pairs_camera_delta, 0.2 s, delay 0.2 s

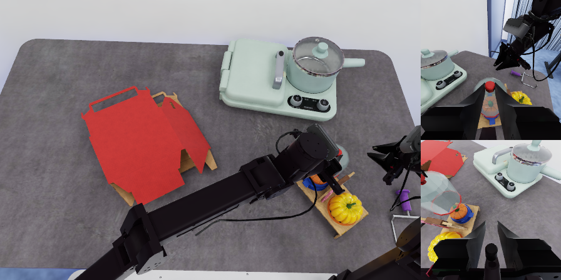R 426 32 799, -52 -15 84, 72 -60 34, 25. L 294 33 724, 81 -17 57, 46 79 -41, 19. Camera 850, 3 -48 -88

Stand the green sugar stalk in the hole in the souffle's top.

R: position x=-2 y=-1 z=+1 rotation rx=+0.6 ry=-2.2 rz=-0.4 grip=+1 | L: position x=+4 y=+5 z=+12 rotation rx=+0.0 ry=-0.5 rz=+0.0 grip=-19
